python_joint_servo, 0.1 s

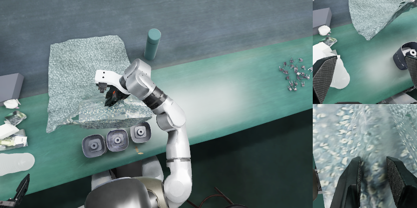R joints -92 -31 44 36 18 67 91, 314 -4 198, -19 65 -73, 87 -24 -44, 27. L joints 35 63 100 -36 -58 85 -64, 160 279 257, 75 -32 -58, -36 -93 6, 82. Camera 144 -33 847, 18 -20 -96, -27 -95 14
right.servo_j([-1.598, -0.535, 0.774, 0.629, 0.313, 1.176, 1.597])
right.gripper.move(0.027)
left.servo_j([0.614, 1.097, 1.742, -0.627, -1.012, 1.489, -1.122])
left.gripper.move(0.082)

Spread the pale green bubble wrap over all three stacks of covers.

right.servo_j([-1.599, -0.538, 0.767, 0.626, 0.323, 1.186, 1.599])
right.gripper.move(0.007)
